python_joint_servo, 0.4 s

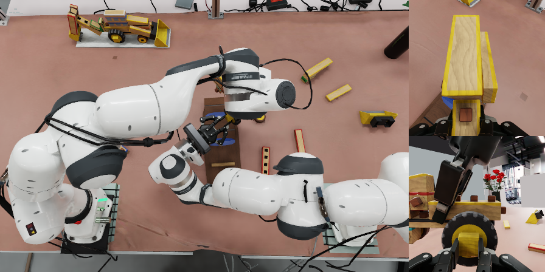R joints 94 68 -21 -64 -44 65 139, 311 -37 166, 62 -78 0, -78 -62 -13, 28. L joints -62 37 -5 -80 35 106 -118, 393 -60 204, 44 29 -85, 60 -80 4, 32. Camera -49 27 1057, 31 3 -95, 0 -100 -3
right.servo_j([1.646, 1.188, -0.368, -1.116, -0.776, 1.136, 2.425])
right.gripper.move(0.028)
left.servo_j([-1.089, 0.643, -0.084, -1.396, 0.613, 1.856, -2.062])
left.gripper.move(0.032)

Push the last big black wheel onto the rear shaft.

right.servo_j([1.648, 1.177, -0.367, -1.128, -0.776, 1.132, 2.429])
right.gripper.move(0.000)
left.servo_j([-1.087, 0.643, -0.082, -1.395, 0.613, 1.856, -2.062])
left.gripper.move(0.000)
